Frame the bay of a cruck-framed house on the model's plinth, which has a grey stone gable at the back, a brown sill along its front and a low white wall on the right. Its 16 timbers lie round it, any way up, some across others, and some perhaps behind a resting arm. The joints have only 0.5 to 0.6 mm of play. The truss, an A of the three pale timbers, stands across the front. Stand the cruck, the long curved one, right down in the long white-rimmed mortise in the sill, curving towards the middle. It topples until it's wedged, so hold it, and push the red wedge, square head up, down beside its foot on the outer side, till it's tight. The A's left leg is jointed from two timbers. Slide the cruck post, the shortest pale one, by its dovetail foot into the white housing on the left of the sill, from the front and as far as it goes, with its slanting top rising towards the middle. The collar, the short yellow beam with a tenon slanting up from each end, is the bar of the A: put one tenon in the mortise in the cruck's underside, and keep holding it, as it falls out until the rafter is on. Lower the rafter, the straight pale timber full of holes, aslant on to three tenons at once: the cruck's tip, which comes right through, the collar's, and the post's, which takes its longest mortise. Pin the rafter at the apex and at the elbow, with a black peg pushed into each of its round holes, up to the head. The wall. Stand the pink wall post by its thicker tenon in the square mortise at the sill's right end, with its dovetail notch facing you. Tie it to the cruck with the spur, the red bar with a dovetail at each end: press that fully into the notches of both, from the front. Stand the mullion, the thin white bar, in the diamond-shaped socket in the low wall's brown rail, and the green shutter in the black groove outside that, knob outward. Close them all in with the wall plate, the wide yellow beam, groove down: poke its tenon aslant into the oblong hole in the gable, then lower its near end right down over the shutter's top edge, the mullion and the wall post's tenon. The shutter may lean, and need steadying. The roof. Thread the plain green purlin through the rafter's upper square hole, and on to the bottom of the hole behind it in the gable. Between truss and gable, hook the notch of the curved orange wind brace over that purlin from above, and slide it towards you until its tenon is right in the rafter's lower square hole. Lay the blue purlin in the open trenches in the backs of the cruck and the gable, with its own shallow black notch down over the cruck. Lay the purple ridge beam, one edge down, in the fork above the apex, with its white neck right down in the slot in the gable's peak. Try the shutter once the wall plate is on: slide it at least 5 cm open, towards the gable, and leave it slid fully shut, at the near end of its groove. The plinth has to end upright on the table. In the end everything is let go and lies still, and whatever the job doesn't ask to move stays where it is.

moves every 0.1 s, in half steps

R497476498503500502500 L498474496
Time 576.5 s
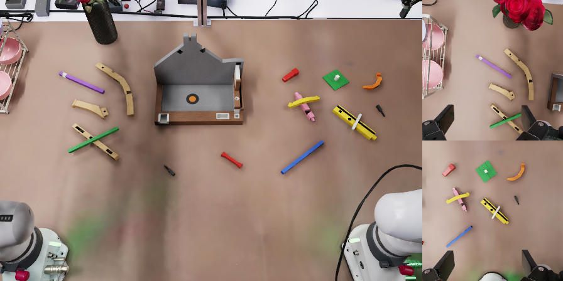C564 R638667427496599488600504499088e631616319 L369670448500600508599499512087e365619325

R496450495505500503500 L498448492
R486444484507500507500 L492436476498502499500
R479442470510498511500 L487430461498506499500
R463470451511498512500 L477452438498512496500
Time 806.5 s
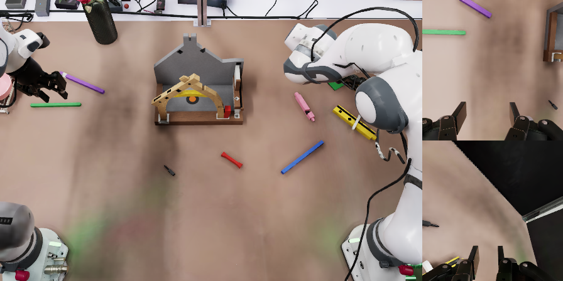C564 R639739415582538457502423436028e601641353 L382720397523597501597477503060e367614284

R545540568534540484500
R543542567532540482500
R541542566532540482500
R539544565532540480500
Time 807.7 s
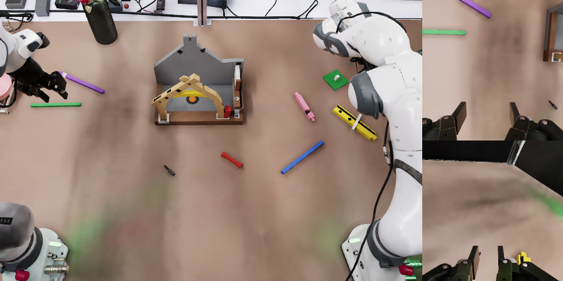C564 R658753432553553434439470427028e611665372 L382720397523597501597477503060e367614284

R513546532519542474500
R510548525519542474500
R508548521517544473500
R504546512514544474500
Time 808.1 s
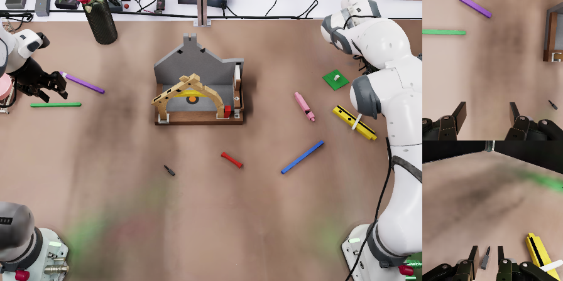C564 R660758435542557430420486441028e616674376 L382720397523597501597477503060e367614284

R502544508513542475500
R499536506507528481500
R497532501501516487500
R493530496496506491500
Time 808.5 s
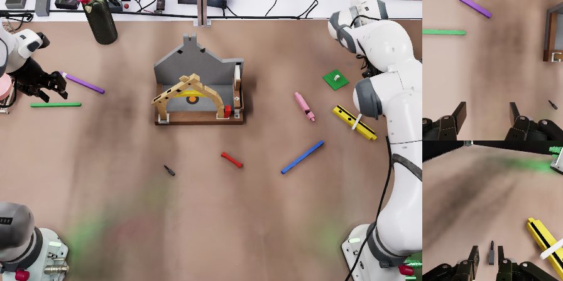C564 R662762436534560428411497455028e621679378 L382720397523597501597477503060e367614284

R491530492495504492500
R494532491495502492500
R495534490495502492500
R497534489494502494500
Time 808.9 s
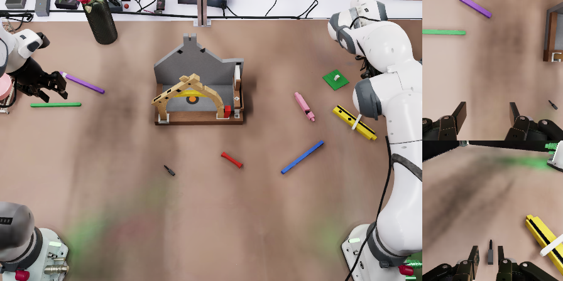C564 R661764435533560427409499458028e621680378 L382720397523597501597477503060e367614284

R498532492494500494500
R497528493495498497500
R498524496495498497500
R496522495495498497500
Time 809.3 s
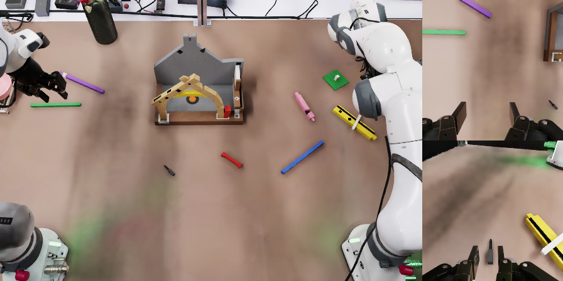C564 R662765435533560427409499459028e621680378 L382720397523597501597477503060e367614284

R496520495495498497500
R496520495495496497500
R498518496495496497500
R497512498495496497500
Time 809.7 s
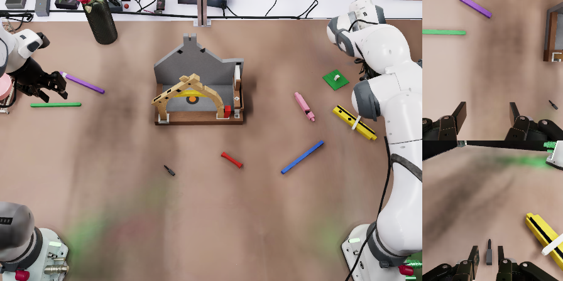C564 R661768433533558426409499458028e621682379 L382720397523597501597477503060e367614284

R496506502
R497498505
R500492504
R502490501
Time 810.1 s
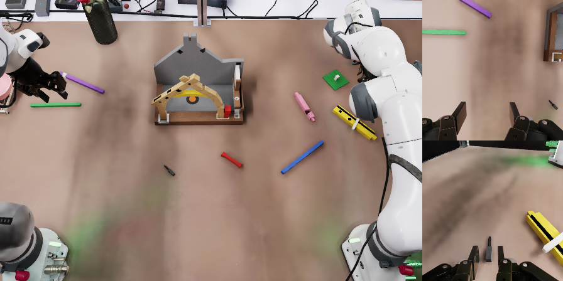C564 R661769434535558426410500457028e620684379 L382720397523597501597477503060e367614284

R501492498
R502496497
hold
hold
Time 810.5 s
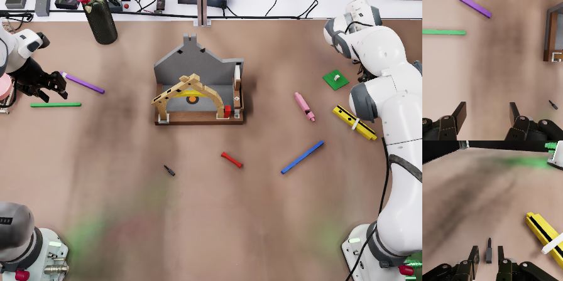C564 R661768434535557426410501457028e620684379 L382720397523597501597477503060e367614284

hold
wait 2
R504512493501500503516
R507522488501500503516
R510534485501500503515
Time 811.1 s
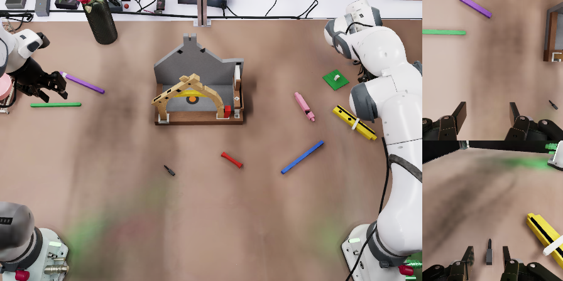C564 R662769433535557425410500457042e620684379 L382720397523597501597477503060e367614284

R510542480
R508544479
R506540480
R501532484
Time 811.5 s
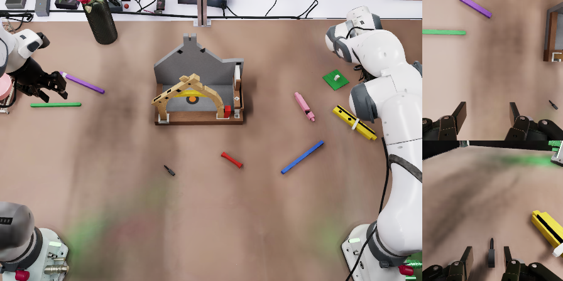C564 R664774431535556425410499457044e620684379 L382720397523597501597477503060e367614284

R497526486
R496524488
R495520490
R492518490
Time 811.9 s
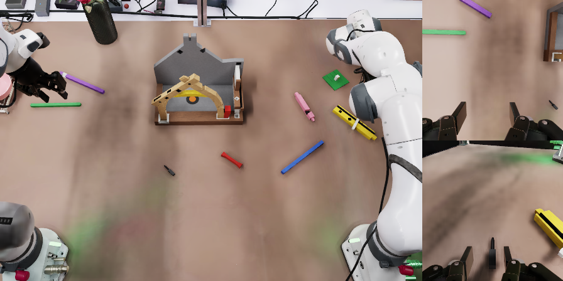C564 R665776430535556425410499457044e620684379 L382720397523597501597477503060e367614284

R492518490e481490497
R492518490e479490496
R494516491
R497512493
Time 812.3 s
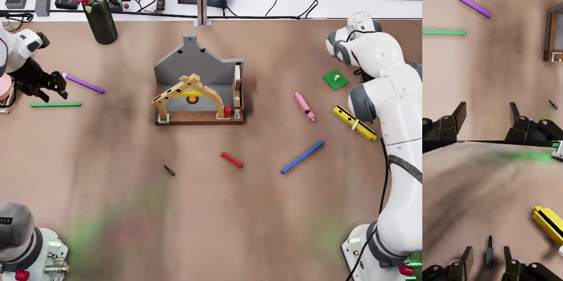C564 R664778429534557425409498458044e619684379 L382720397523597501597477503060e367614284

R497508493
R498506496
R498504496
R498504496
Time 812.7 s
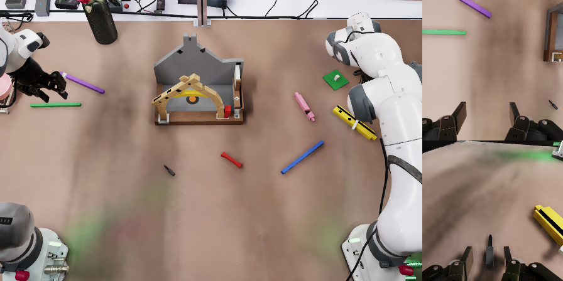C564 R665779429534557425409499458044e619685379 L382720397523597501597477503060e367614284

R496502495
R496500495
R496496495
R498494496
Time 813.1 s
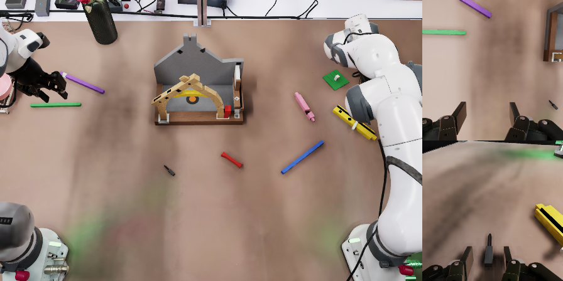C564 R664780428536557426410500456044e617684379 L382720397523597501597477503060e367614284

R497494498
R498494499
R497496501
hold
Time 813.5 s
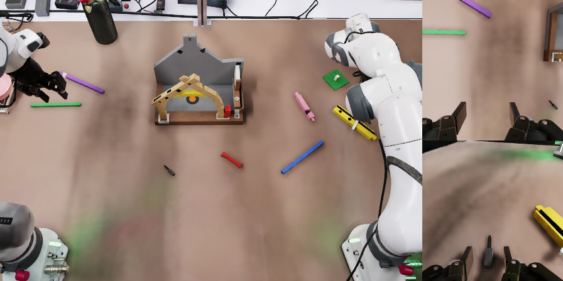C564 R664779428535557426410499457044e617683378 L382720397523597501597477503060e367614284

hold
hold
hold
hold
R500502500500502500460
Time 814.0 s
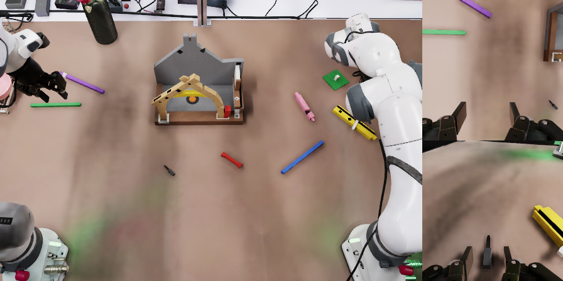C564 R664779428535557426410499457043e617683378 L382720397523597501597477503060e367614284

R502502501501502498460
R502502501501502498460
R502502501501502498474
R502502501501502498490
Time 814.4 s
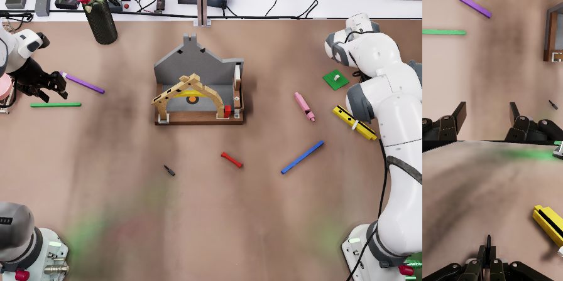C564 R664779428535557426410499457009e617683378 L382720397523597501597477503060e367614284

R502500501501502498491
R500500500501500498491
R499500502501500498491
hold
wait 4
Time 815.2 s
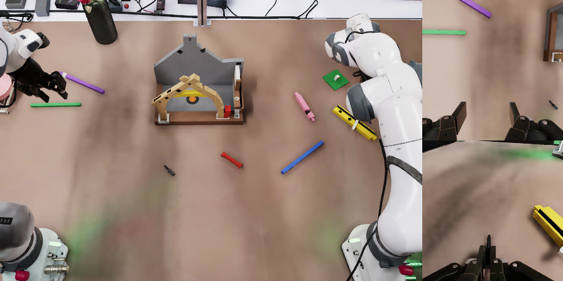C564 R664779428534558426409499458009e617683378 L382720397523597501597477503060e366614284

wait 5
R503484499 L503474499500504493500
R501470498 L507446500499508487500
R501456498 L524422503497512479500
R502446497 L542406508496518472500
R504448490 L550420508499516471500
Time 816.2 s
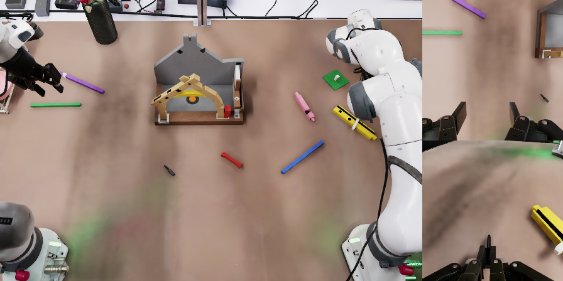C564 R663776430534560427409500458009e617680378 L383710398528596498596472501060e366614283

R496432483494500499491 L581424518498518466500
R489418479492500497491 L607428525497520463500
R474412474492496497491 L620438531496522462500
R461414471492494497491 L620450538495520466500
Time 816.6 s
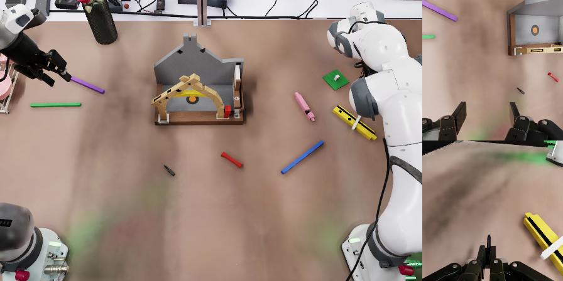C564 R660768430532561427409499458009e616675376 L395699399541591496591459495060e365614285

R453418466492494495491 L613462542494520468500
R446428461490484496491 L611470546493518470500
R446436459488474497491 L612474544493518470500
R444442458487468499491 L612474544495518471500
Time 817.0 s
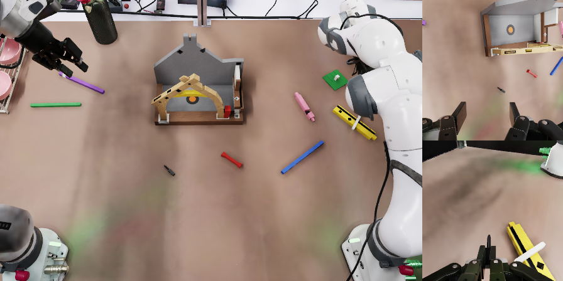C564 R650760427537559428412498453009e609666372 L408694403550586491586450490060e365614292

R443448459486462503491 L615478542496518469500
R443454462487460506491 L618480538496518469500
R447456464487458506491 L619484537496518469500
R449456465487458506491 L618492530495518466500
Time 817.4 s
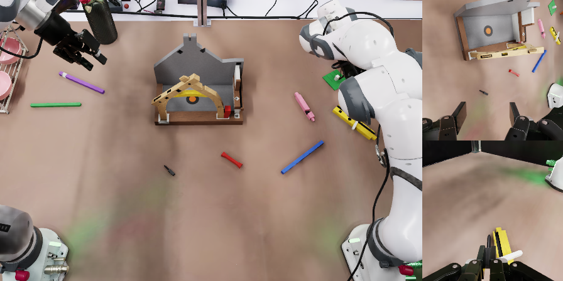C564 R638755423548557434422494438009e601659366 L423691407558580486579440486060e366614300

R448458467487458506491 L621498526495520466500
R451460469487460506491 L615504520495520466500
R450460471487458506491 L610520513495518466500
R447460471487456506491 L608530504495518466500
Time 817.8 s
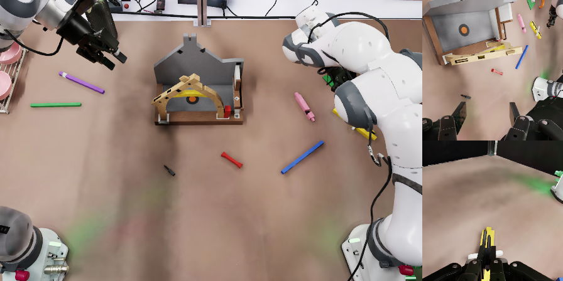C564 R627752419559556441435489425009e595652359 L437693408566572480570431482060e368615308

R454462476487460506491 L597536500497516467500
R448460474485458505491 L571526504497512475500
R445460475485456505491 L546514510500506481500
R455464481486460503491 L529502514501502487500
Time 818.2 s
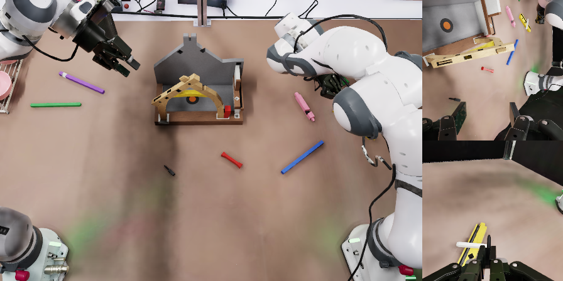C564 R615748415567555451451483415009e591647352 L444697406570567474564426480060e370616313

R451464481487458501491 L524494515503502488500
R448464481486458500491 L524492515503502488500
R456466484487462501491 L522494514503502488500
R451464484486460500491 L519498512501500491500
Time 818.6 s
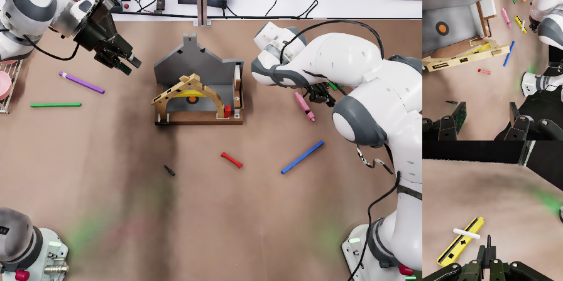C564 R604746411575554461467479408009e588643346 L446696407572565475561424479060e370616313

R447462486486458500491 L514504509499500494500
R455466488487460499491 L508504505
R449464487487460499491 L505502503
R445464487485458498491
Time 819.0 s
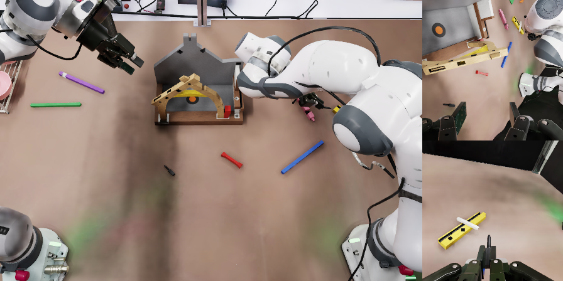C564 R593743408580553473485474405009e585641341 L447697408573563474560422480060e371616315

R453466492486462496491
R449464491486460496491
R445462489484458495491
R455464493487462494491
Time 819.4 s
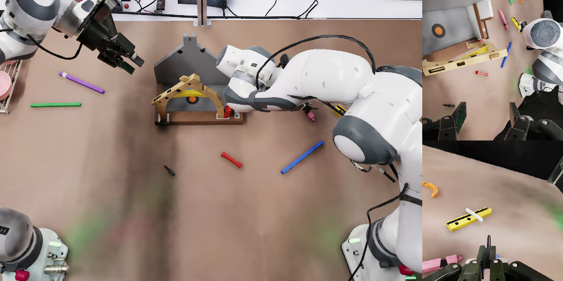C564 R581741405584552486504469405009e583639336 L448697409573563474560422479060e371616315

R450462490485460493491
R445460489486458491491
R454462495486464491491
R448462493488462490491
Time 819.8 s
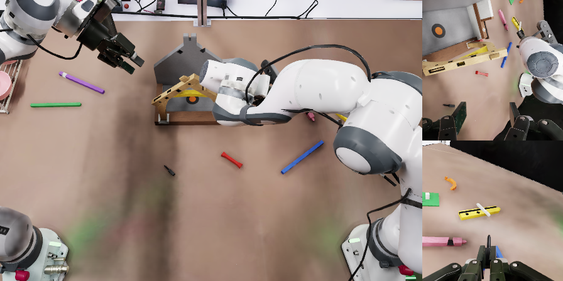C564 R570739402586552500522465409009e581638331 L448697409573563474560422479060e371616315

R443460493486460489491
R453462496489464488491
R446460496487462487491
R439458495487460487491
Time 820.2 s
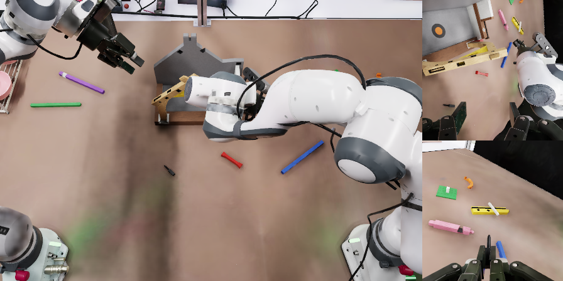C564 R559737398585550514538460416009e578638327 L448697409573563474560422479060e371616315

R448460500490466486491
R441458500490464486491
R433458501489460484491
R442460506491466485491
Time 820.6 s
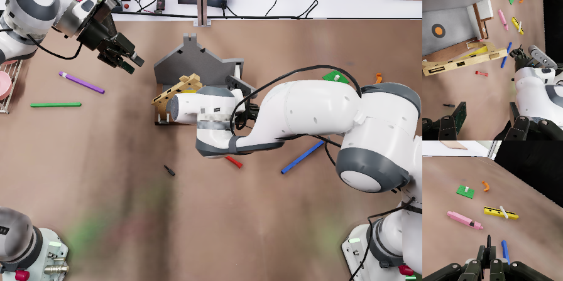C564 R548735395582549528552455427009e577638323 L448696409573563474560422479060e371616315

R436460505491464485491
R429460505492462483491
R440462509492466483491
R432464507492464483491 L498502496
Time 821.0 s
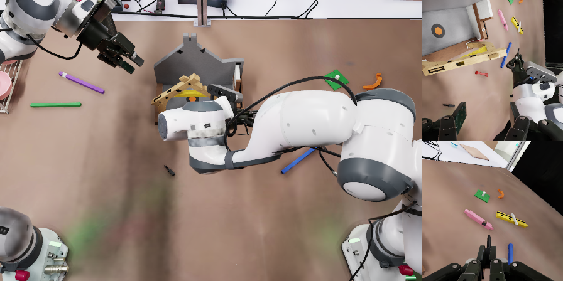C564 R538732392578547542562451439009e575638319 L448696408573563474560422479060e371616315

R426464508493462481491 L499502497
R436468512495468482491 L498502499
R428470509495464482491
R420472511495462482491
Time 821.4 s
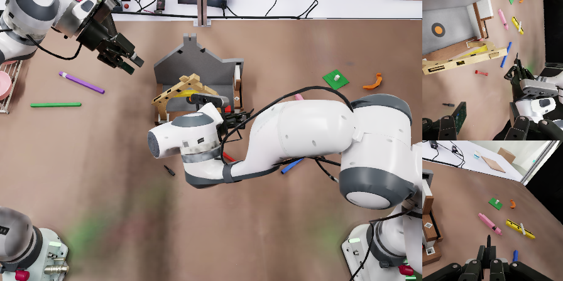C564 R527729390571545554570446453009e574638316 L447696408573563474560422480060e370616315

R431476516496466483491
R425476514497464482491
R419476515497462479491
R432478518498468480491
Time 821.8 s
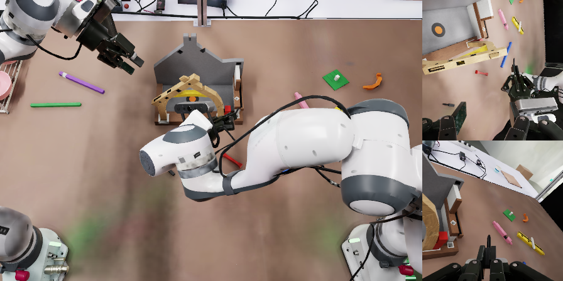C564 R516726388561544566575442469009e573638313 L447696408573563474560422480060e370616315

R424478516498466480491
R416478518499462478491
R428480521501468479491
R423480520502466478491
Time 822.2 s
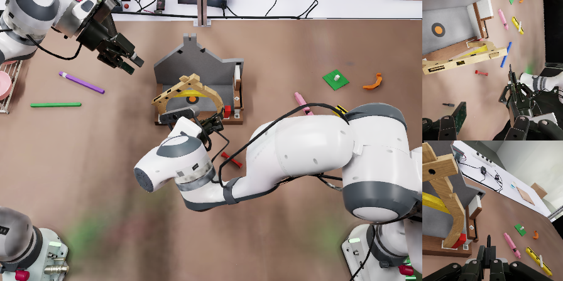C564 R505724386550542576576438483009e573638311 L447696408573563474560422480060e370616315

R415478522502462478491
R428482524503470481491
R424482528504474482491
R419478534506476480491
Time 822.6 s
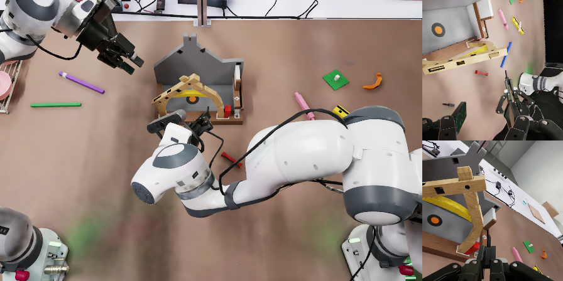C564 R495722385539539583575434497009e572638310 L447696408573563474560422480060e370616315

R424480538506478483491
R431484549505488484491
R442486555506494487491
R447486561505500489491
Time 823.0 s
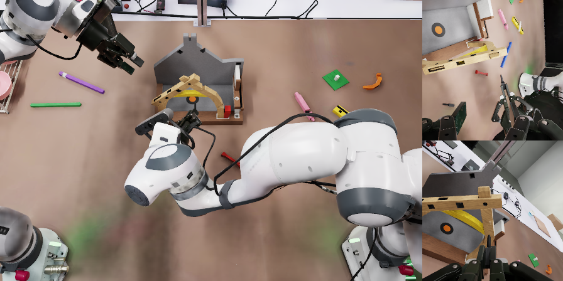C564 R486720387533538586573432503009e570640310 L447696408573563474560422480060e370616315

R461490558506502490491
R473494561506502490491
R484494563506502490491
R489494562505502489491
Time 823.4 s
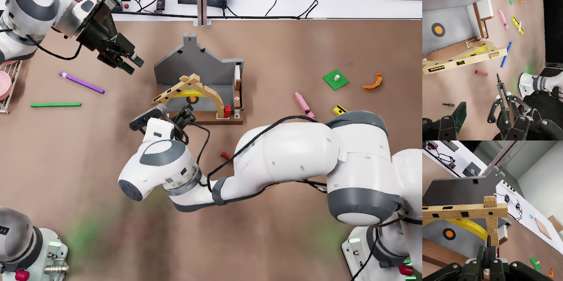C564 R483719391533538587573431502009e567643311 L447696408573563474560422480060e370616315

R491492560504502490491
R492492554504502490491
R492494554505502492491
R493494552505502492491
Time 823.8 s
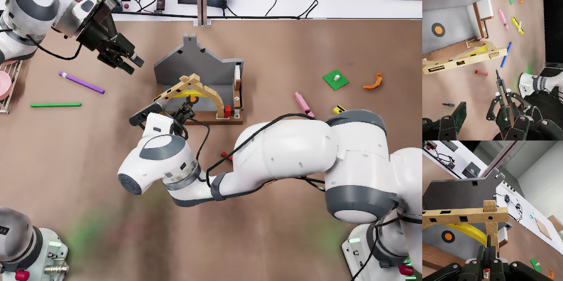C564 R482719394533538586573432502009e567644312 L447696408573563474560422480060e370616315

R494496555505502492491
R493496552505500492491
R494494548505500489491
R494494543505500489491
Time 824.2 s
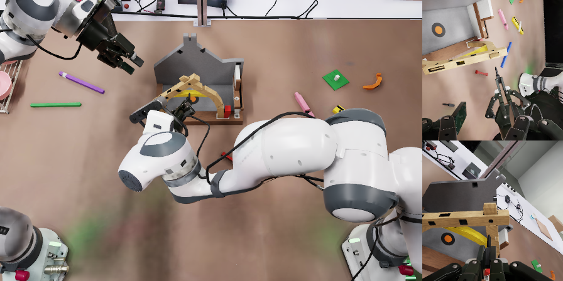C564 R482719396533538586573432502009e567645313 L447696408573563474560422480060e370616315

R494494539505502489491
R494494539505502492491
R495494537505502492491
R496494533505502492491
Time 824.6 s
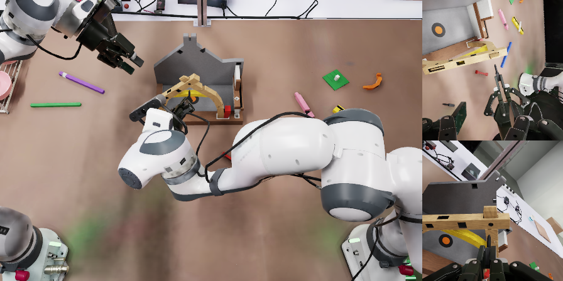C564 R482719398533537587571430502009e566646313 L447696408573563474560422480060e370616315

R495494523503502495491
R496492510
R498490499
R500490496
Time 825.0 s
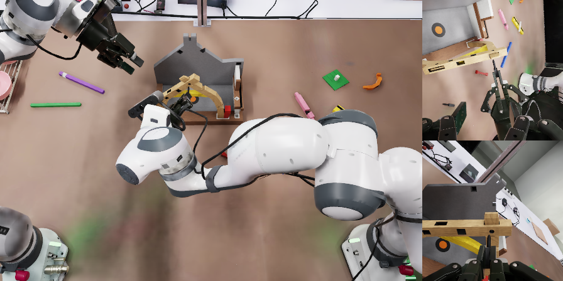C564 R481719401535535587570429501009e564648314 L447696408573563474560422480060e370616315

R501494494
R503498492
R503500492
R504500493
